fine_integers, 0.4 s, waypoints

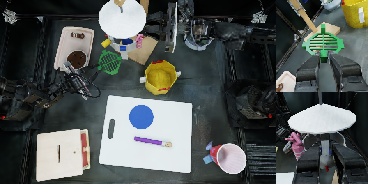R 197 -11 270, 9 99 -5, 99 -10 -5, 14. L 132 147 99, 59 -78 -20, -77 -47 -44, 11. Camera -117 2 721, 24 -2 -97, -1 -100 1
19701,-1120,26979,-13382,-11520,-12166,1355,13226,14699,9851,17221,-14326,17746,1142

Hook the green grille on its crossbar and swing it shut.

19743,-1134,26753,-13433,-11559,-12153,0,14623,15233,10606,15382,-16262,19080,0
